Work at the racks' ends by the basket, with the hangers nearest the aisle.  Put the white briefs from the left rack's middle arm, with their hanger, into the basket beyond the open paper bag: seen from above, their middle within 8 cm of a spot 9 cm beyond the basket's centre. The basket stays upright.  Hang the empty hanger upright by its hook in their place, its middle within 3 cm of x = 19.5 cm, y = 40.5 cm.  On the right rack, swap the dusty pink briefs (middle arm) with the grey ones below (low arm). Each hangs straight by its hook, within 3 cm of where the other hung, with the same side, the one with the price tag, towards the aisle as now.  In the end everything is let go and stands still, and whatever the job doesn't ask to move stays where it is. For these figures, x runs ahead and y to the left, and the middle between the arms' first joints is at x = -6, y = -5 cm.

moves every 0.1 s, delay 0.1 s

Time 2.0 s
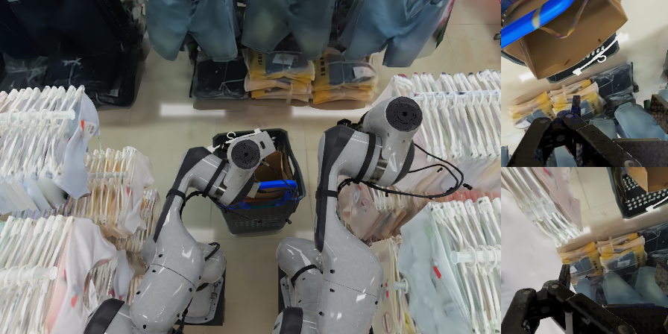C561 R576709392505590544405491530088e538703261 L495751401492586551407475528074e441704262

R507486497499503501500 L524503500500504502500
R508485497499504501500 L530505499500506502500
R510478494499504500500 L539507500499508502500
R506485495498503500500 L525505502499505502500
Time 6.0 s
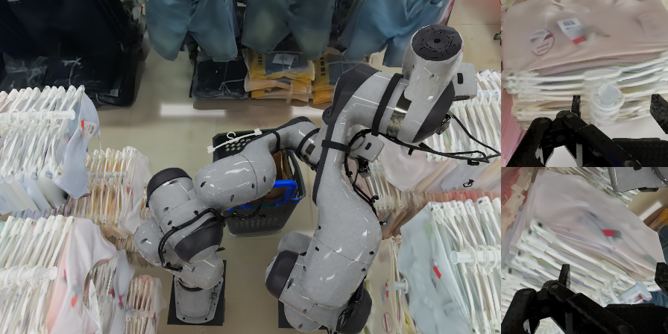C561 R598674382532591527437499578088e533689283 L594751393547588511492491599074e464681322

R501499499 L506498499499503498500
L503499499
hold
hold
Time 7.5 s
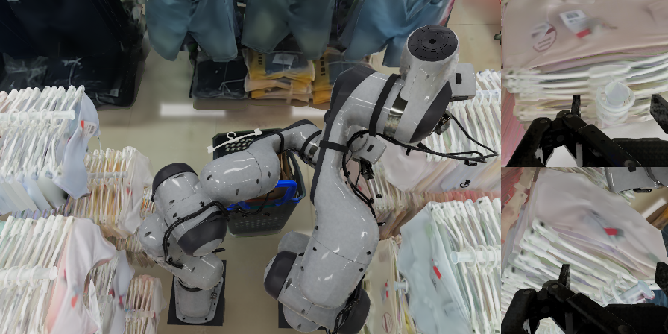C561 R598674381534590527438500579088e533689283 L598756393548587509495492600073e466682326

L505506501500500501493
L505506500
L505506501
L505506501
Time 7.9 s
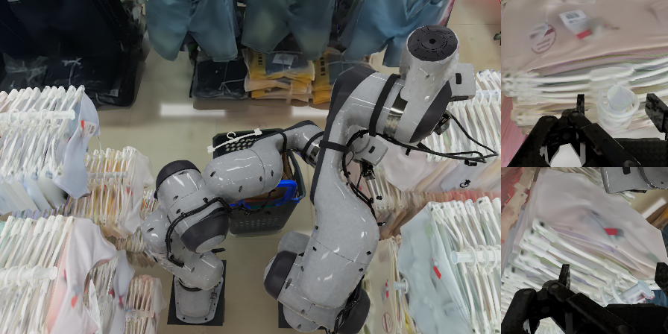C561 R598674381534590527438500579088e533689283 L600758393548587509496493600066e468682328

L504506501
L504504500501500500460
L502502501501500500460
L501501501500500500460
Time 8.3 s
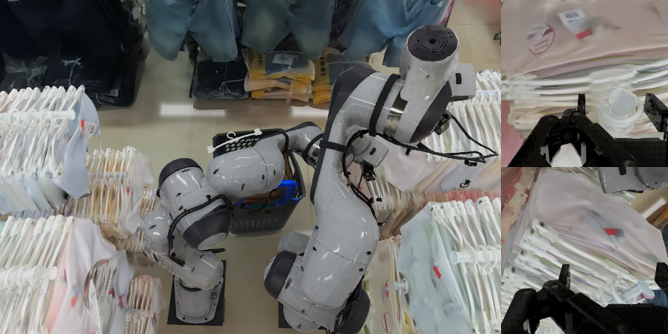C561 R598674381534590527438500579088e533689283 L601760393548587509496492600059e468683329

L501501501500500500463
L501501499500500500470
L501501499500500500470
L500498499500500500470
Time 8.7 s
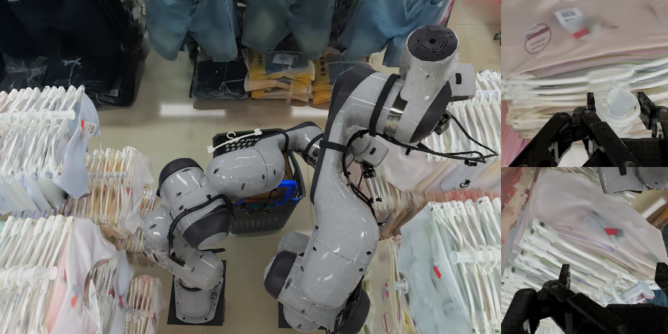C561 R598674381534590527438500579088e533689283 L601760393548587509496492600047e468683329

L500495499
L499494499
L497494500
L495496501
L493497501
L492498500
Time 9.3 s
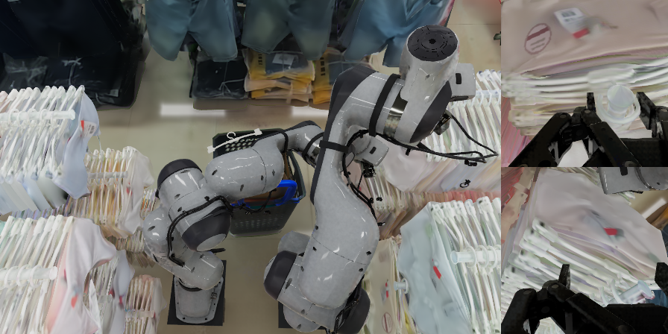C561 R598674381534590527438500579088e533689283 L600758393548587509496492600047e468682328

L491498500
L491498501
L491498501
L492499501
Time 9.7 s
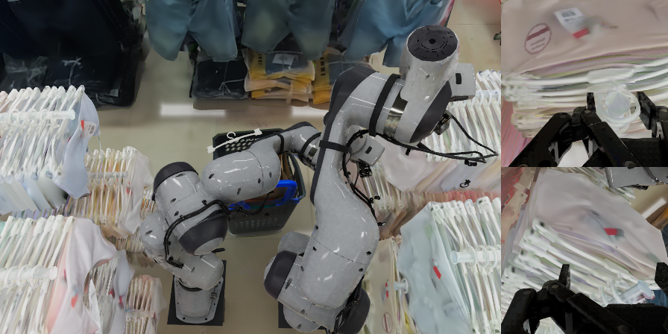C561 R598674381534590527438500579088e533689283 L597758393548587509496492600047e466682325

L492499501
L492498501
L494498500
L497498500
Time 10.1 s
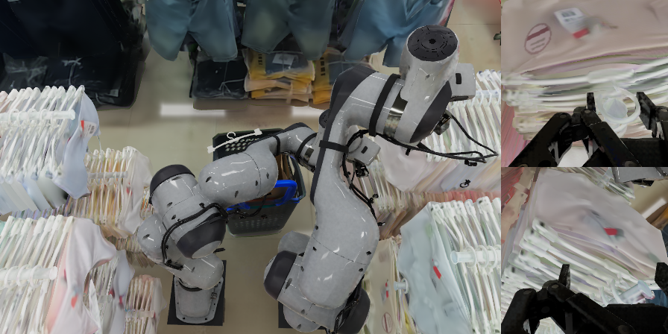C561 R598674381534590527438500579088e533689283 L594758393548587509496492600047e465682324

hold
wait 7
R500501500500500500492 L495494502
R499502499500500500492 L491489504501500500490
R497507498499501499482 L483484512
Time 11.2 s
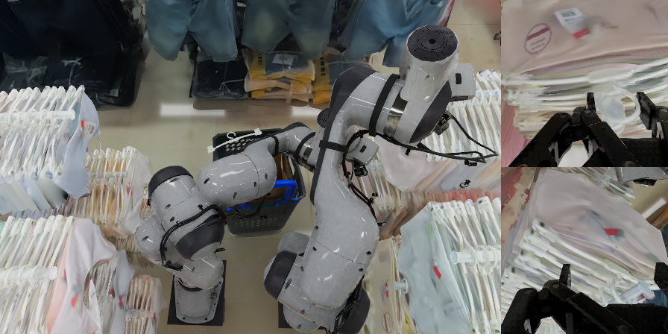C561 R598674381534590527438500579079e532689282 L592755394548587510496491600047e464681322

R496511496499501498489 L479484518
R497509498499501499491 L484490515
R498510498500501499500 L485490515500500499490
R498512499499501499500 L483489517
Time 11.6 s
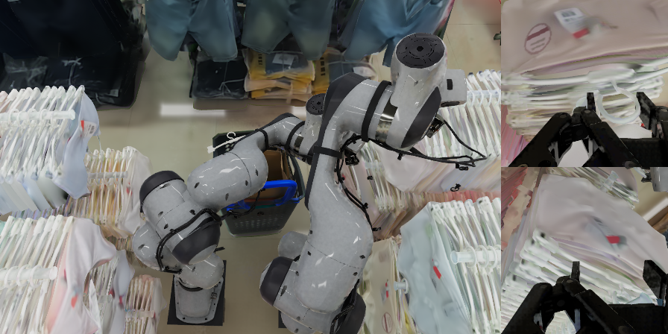C561 R597677380536590526439502579069e531691280 L586751400548587510496491599047e461681320

R498515499 L477487523501499499490
R498515500499501498500 L478487521500499499490
R499515501 L481487519
R498518503499502499500 L476486523500500498490
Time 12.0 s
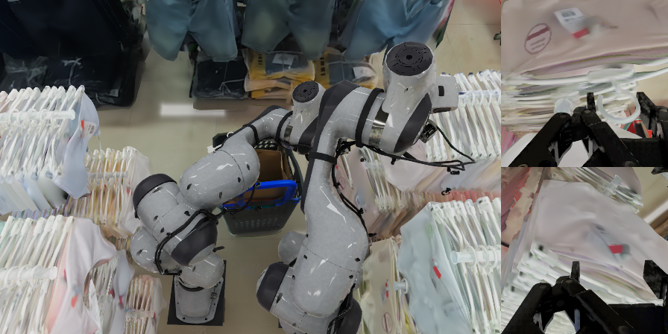C561 R596684380538589523440505580069e529693278 L576745410550586511494490599047e459680319

R499511501 L484490515
R499512502499501499500 L485491513
R498515503499501499500 L483489516500500499490
R497521504499502498500 L475484524500499498490
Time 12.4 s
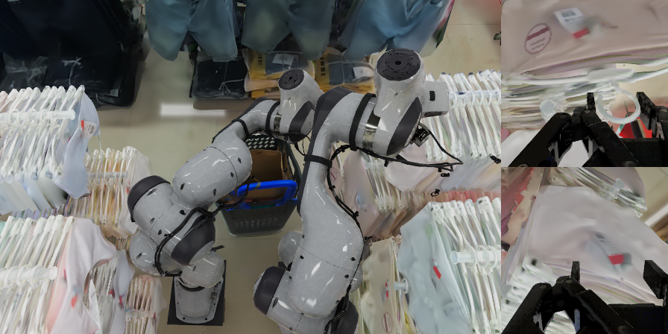C561 R596689381539589522441506581069e527694276 L570740416551585512494490599047e457680318

R499513503 L484490514
R498514503499501499500 L486491511
R498519505499502499500 L482488515501500499490
R497526508498502499500 L473482522501500498490
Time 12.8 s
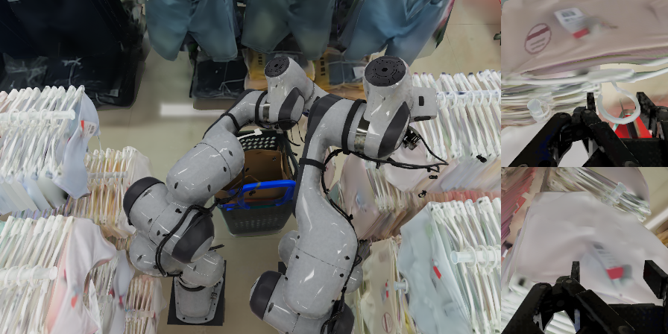C561 R595696382541589519443508582069e526696275 L562735423553584512493490599047e456680318

R498516505 L483489513
R498516507499502499500 L485490510500500499490
R497522511499503498500 L481487513501499499490
R496532515498503498500 L472481518
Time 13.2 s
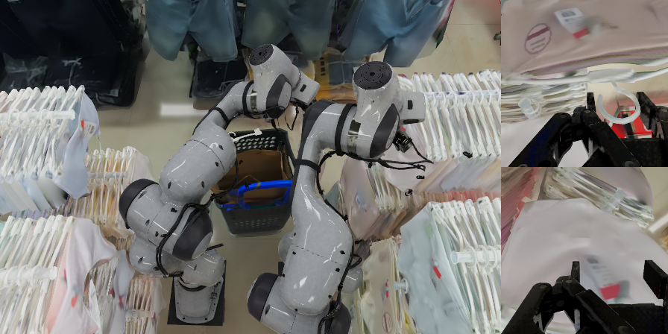C561 R594704385543589517446511583069e524697274 L554730429554583514492489599047e455680318

R498520510 L483488510501500499490
R499517509499502499500 L486491507
R497523513499503499500 L482490508501499499490
R496534520498504498500 L473484511
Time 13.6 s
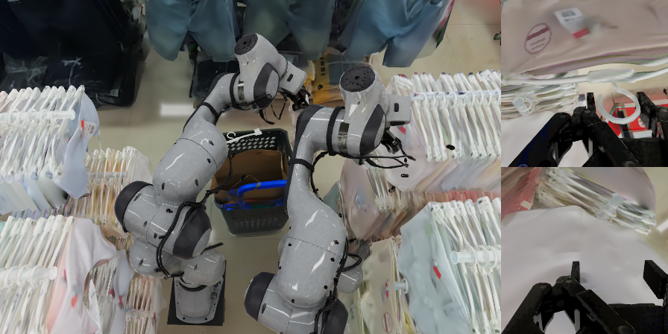C561 R592716390546588512449514585069e523696276 L544724435556582516491487599047e453680318

R499521514499502499500 L484488506501499500490
R500517512499502499500 L487492505
R499522514499503500500 L484493505
R499533521498504499500 L475489506501499501490
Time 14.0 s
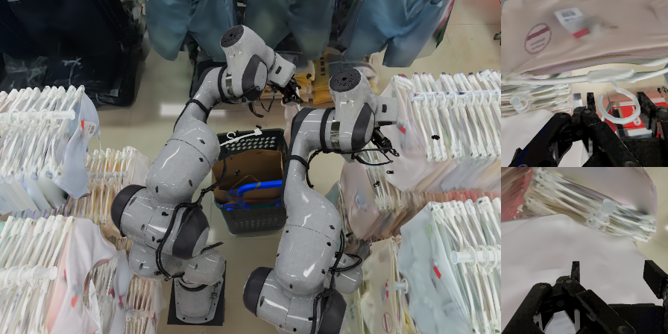C561 R591726396547588509453517586069e522694279 L537719437556581517490486599047e452680317

R501521515499503499500 L483492503
R502517512499502500500 L487494501
R500522513499503500500 L484495502501499501490
R501533520498504500500 L477491503
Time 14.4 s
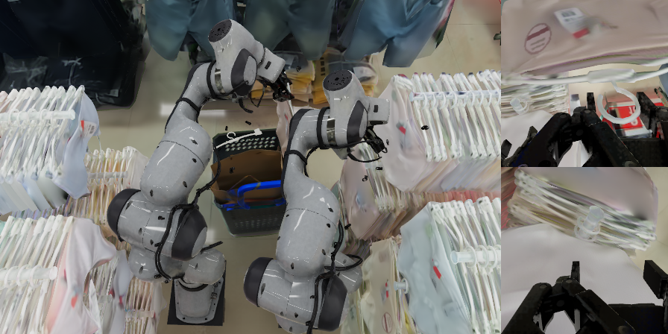C561 R592736402548588505457519588069e523691285 L529715438555581518490485598047e450680315

R502521515 L485494500
R502517512499502500500 L488497499500499501490
R500522513500503500500 L486497500500499502490
R501534519499504500500 L479494499500498502490
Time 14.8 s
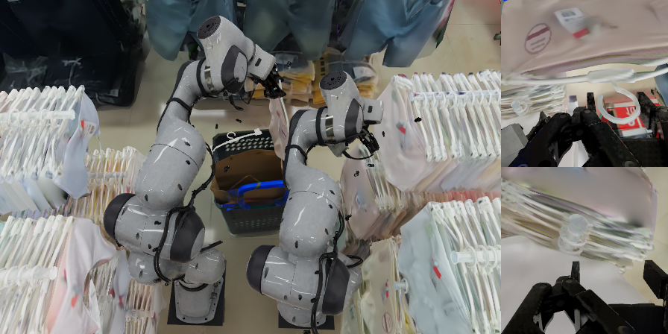C561 R592746407548588501460521589069e525688291 L523712438554582519489484598047e449680313

R504523514 L486495499
R503518511499503500500 L488497499500499502490
R500523511500503499500 L487498499
R501535516499504499500 L481495498500498502490
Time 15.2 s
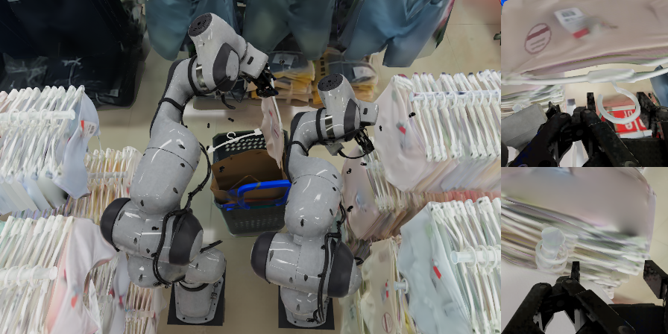C561 R593755412549587498464522591069e527686298 L518711437553583520488484598047e448680312

R503524512 L487496498
R502519508500503500500 L490498497500499502490
R500524507500503500500 L489498497499498502490
R500537510499504499500 L484495496499498502490
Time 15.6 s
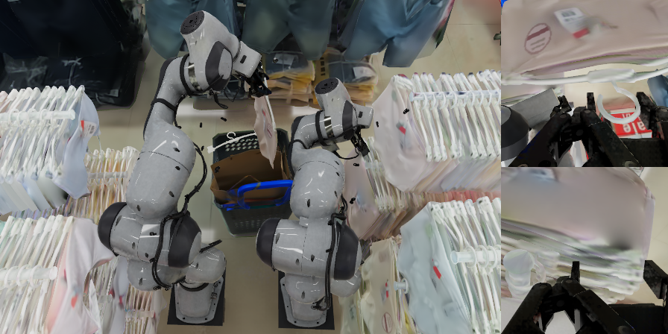C561 R594766416549587496468523592069e530683305 L513709436551584520487484598047e448681310

R502525508 L489495497
R501521505500503499500 L492497497500498502490
R499525502500504499500 L491497497500497502490
R500538503500504499500 L488494495500497502490
